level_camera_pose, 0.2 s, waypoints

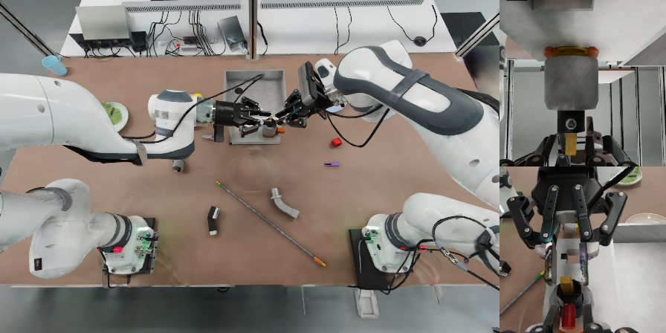R 97 601 397, -70 71 -2, -3 -1 100, 22. L 52 589 393, 98 22 2, -2 -1 100, 24. Camera 937, -1 94 35, 100 1 0
R524650349430571498497499600022 L513647348598522502498499600024

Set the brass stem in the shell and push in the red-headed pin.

R528651349431572499497499600022 L513647348598521503498499600024
